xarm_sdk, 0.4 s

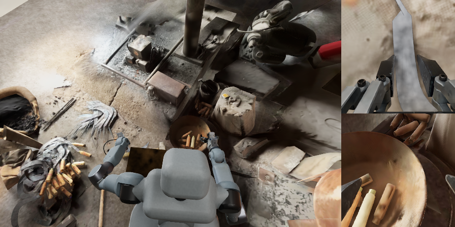R 534 -218 218, 80 10 -60, 14 -99 2, 101. L 458 478 17, 30 17 -94, 46 -89 -1, 29. Camera -121 39 1639, 50 3 -87, 8 -100 1
right.set_servo_cartesian([533.9, -217.5, 218.2, 177.8, -53.4, 9.7])
right.set_gripper_position(850)
left.set_servo_cartesian([458.4, 477.8, 16.7, -179.6, -20.3, 27.6])
left.set_gripper_position(239)

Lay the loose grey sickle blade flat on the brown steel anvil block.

left.set_servo_cartesian([470.0, 479.4, 17.0, -179.0, -20.4, 28.8])
left.set_gripper_position(0)
